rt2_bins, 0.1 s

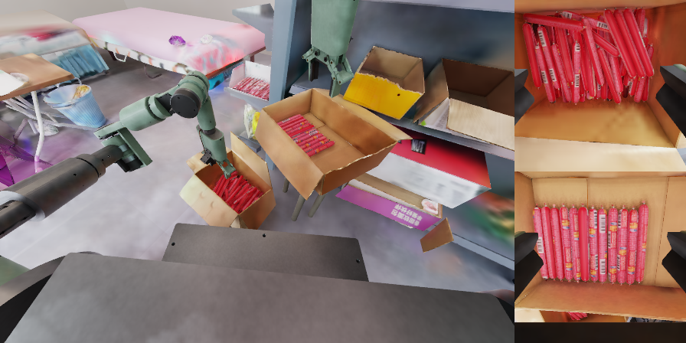R 595 -132 642, 15 -19 -97, -86 -50 -3, 75. L 512 183 348, 1 0 -100, 62 79 1, 75. Base. Head 5 52. Camera 108 5 876, 61 5 -79, 9 -100 0

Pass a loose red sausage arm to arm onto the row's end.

0 128 128 128 128 128 128 0 128 128 128 128 128 128 0 128 128 128 128 128
